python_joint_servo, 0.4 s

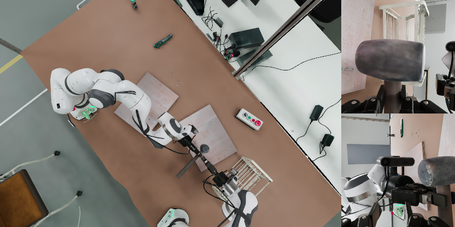R joints -40 -8 41 -151 85 99 -54, 384 -261 270, -2 97 -26, 1 -26 -97, 44. L joints -33 53 -40 -81 -125 167 74, 386 -246 169, 11 -94 -33, 3 -33 94, 26. Camera 325 -31 1357, 7 9 -99, 78 -62 0
right.servo_j([-0.691, -0.140, 0.714, -2.627, 1.478, 1.721, -0.947])
right.gripper.move(0.044)
left.servo_j([-0.584, 0.931, -0.699, -1.419, -2.177, 2.914, 1.287])
left.gripper.move(0.026)

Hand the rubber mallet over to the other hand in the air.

left.servo_j([-0.362, 0.709, -0.771, -1.690, -1.897, 2.766, 0.997])
left.gripper.move(0.000)
